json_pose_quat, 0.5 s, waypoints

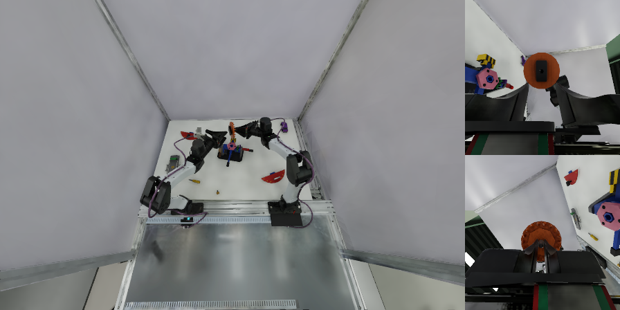R 425 -12 270, 46 87 -20, -43 2 -90, 12. L 372 61 282, 84 -54 -2, -7 -15 99, 59. Camera -146 2 970, 49 1 -87, -1 -100 -2
{"right": {"position": [0.425, -0.012, 0.270], "rotation": [0.632, -0.699, 0.333, -0.028], "gripper": 0.012}, "left": {"position": [0.372, 0.061, 0.282], "rotation": [0.583, 0.653, 0.293, 0.385], "gripper": 0.059}}

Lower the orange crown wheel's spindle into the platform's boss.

{"right": {"rotation": [0.632, -0.699, 0.334, -0.027], "gripper": 0.000}, "left": {"position": [0.397, 0.046, 0.278], "rotation": [0.581, 0.654, 0.293, 0.385], "gripper": 0.058}}
